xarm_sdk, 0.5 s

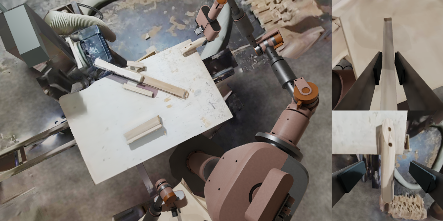R 502 -540 152, 8 16 -98, 88 -48 -1, 77. L 102 281 51, -55 33 -77, 64 75 -13, 21. Camera 339 37 1275, 8 -13 -99, -83 -56 0
right.set_servo_cartesian([501.6, -539.7, 151.7, -179.7, -10.2, 61.2])
right.set_gripper_position(843)
left.set_servo_cartesian([101.8, 281.2, 51.1, -170.3, -38.9, 133.3])
left.set_gripper_position(232)

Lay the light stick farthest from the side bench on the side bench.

right.set_servo_cartesian([500.1, -539.5, 147.8, -179.4, -9.8, 61.1])
right.set_gripper_position(846)
left.set_servo_cartesian([92.2, 288.2, 28.3, -170.4, -39.3, 133.0])
left.set_gripper_position(0)
